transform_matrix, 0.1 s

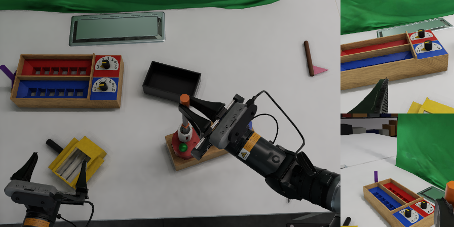R 251 -8 277, 65 76 -1, 76 -65 0, 17. L 180 272 165, 96 -13 -23, -17 -97 -16, 100. Camera -13 15 858, 39 2 -92, -4 -100 -4
right matrix: 0.006 0.761 0.648 0.251 0.014 -0.648 0.761 -0.008 1.000 0.004 -0.015 0.277; gripper: 0.017
left matrix: 0.202 -0.173 0.964 0.180 -0.192 -0.972 -0.134 0.272 0.960 -0.158 -0.229 0.165; gripper: 0.100

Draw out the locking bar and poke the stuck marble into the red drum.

right matrix: 0.001 0.761 0.649 0.251 0.000 -0.649 0.761 -0.008 1.000 -0.001 -0.001 0.281; gripper: 0.003
